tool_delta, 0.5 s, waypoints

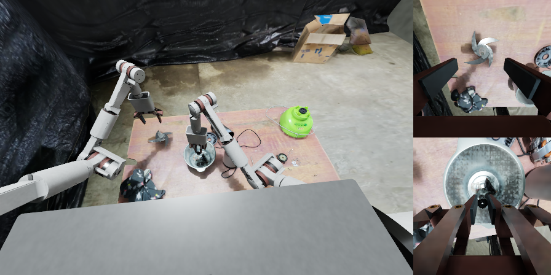R -45 670 319, -1 100 -1, 99 1 -15, 18. L -295 614 463, -1 100 0, 100 1 9, 77. Base. Head -6 59. Camera 804, 0 86 51, 100 0 0

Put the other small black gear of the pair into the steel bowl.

R505503595500500501482 L500500499499499499501 B500500500 E500500
